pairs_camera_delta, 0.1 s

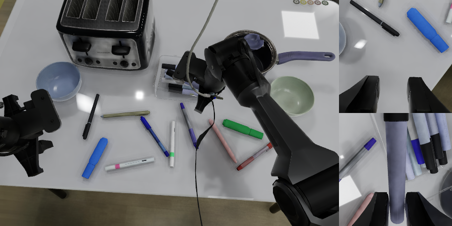R 100 -60 660, -2 20 98, 46 -87 18, 15. L -274 49 537, 4 12 99, 38 92 -13, 26. Camera 692, 0 -42 -91

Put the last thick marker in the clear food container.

R: position x=+5 y=-41 z=+11 rotation rx=+6.3 ry=-1.6 rz=-10.7 grip=-15 | L: position x=+0 y=+0 z=+0 grip=+1
